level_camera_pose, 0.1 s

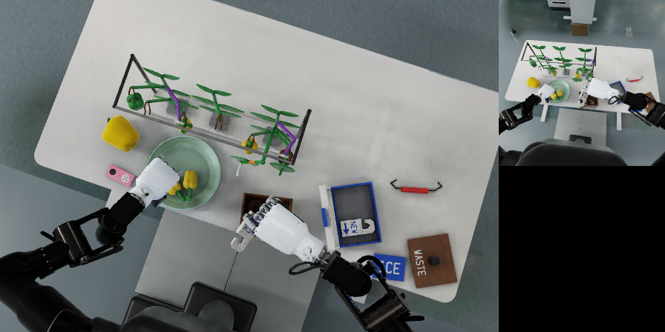R 14 1272 47, -62 77 17, -67 -63 41, 41, tips -27 112 188, -31 175 207, -38 125 157, -59 130 148, -79 136 140. L -206 1498 143, 14 98 -10, 58 0 82, 50, tips 9 107 197, 10 190 202, 23 127 151, 45 133 146, 66 138 140. Camera 1560, 0 99 13, 100 0 0
R504818262438577517433437541041t500500500i500500500m500500500r500500500l500500500 L448874286514598490558500582050t500500500i500500500m500500500r500500500l500500500

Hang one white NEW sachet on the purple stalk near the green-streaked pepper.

R499816259436575516432435535026 L448874286514598490558500582055i500499500
